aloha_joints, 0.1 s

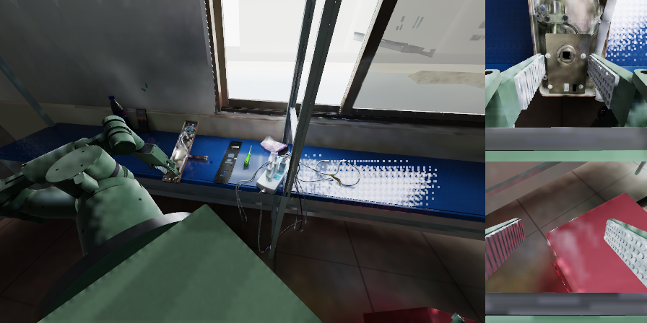R joints 111 -88 73 76 -8 -53 -157, 658 -426 -188, 71 -2 -70, -3 -100 -1, 85. L joints -11 -41 -3 -141 -79 86 -46, 245 703 38, 33 22 -92, 59 -81 2, 49. Torso joints 49. Base. Head 46 40. Camera 93 44 575, 53 56 -64, 71 -70 -1
[-0.198, -0.717, -0.060, -2.469, -1.375, 1.504, -0.795, 0.58, 1.940, -1.540, 1.270, 1.325, -0.136, -0.923, -2.748, 1.00, 0.049, 0.000, 0.000, 0.000, 0.801, 0.698]

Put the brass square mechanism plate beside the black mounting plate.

[-0.198, -0.713, -0.060, -2.471, -1.375, 1.505, -0.799, 0.57, 1.940, -1.540, 1.270, 1.325, -0.136, -0.923, -2.748, 1.00, 0.049, 0.000, 0.000, 0.000, 0.798, 0.695]
